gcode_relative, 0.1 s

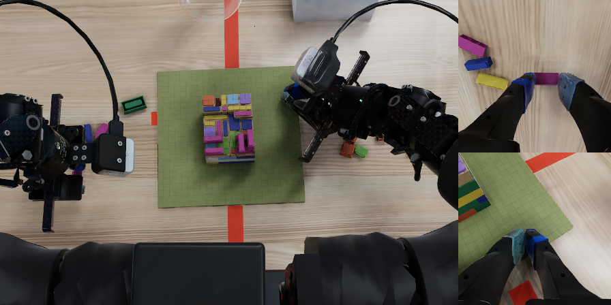R 318 -78 13, 42 67 -62, 85 -53 0, 0. L 206 200 26, 0 -10 -99, -100 2 0, 22. Camera -15 -2 849, 29 1 -96, -3 -100 -1

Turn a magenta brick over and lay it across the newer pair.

T2 G91 G1 X-3.1 Y7.7 Z-1.2 A5.7 B-0.2 C0.1 S11.7
